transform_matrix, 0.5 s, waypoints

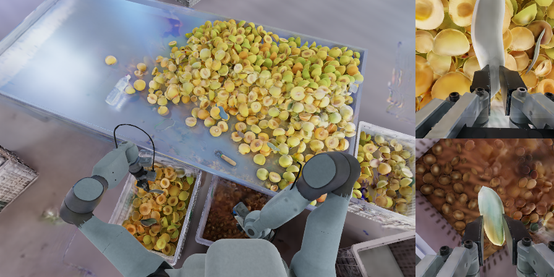R 238 -76 336, 17 7 -98, 62 -78 5, 21. L 401 405 291, -34 -13 -93, -94 3 34, 10. Camera 73 59 1528, 46 2 -89, 0 -100 -2
right matrix: 0.765 0.621 0.170 0.238 0.620 -0.782 0.068 -0.076 0.175 0.053 -0.983 0.336; gripper: 0.021
left matrix: 0.014 -0.941 -0.338 0.401 -0.991 0.032 -0.128 0.405 0.131 0.337 -0.932 0.291; gripper: 0.010

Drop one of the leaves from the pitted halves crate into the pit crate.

right matrix: 0.759 0.631 0.162 0.234 0.631 -0.774 0.056 -0.078 0.160 0.060 -0.985 0.329; gripper: 0.000
left matrix: 0.015 -0.942 -0.335 0.403 -0.991 0.030 -0.129 0.404 0.132 0.334 -0.933 0.296; gripper: 0.000
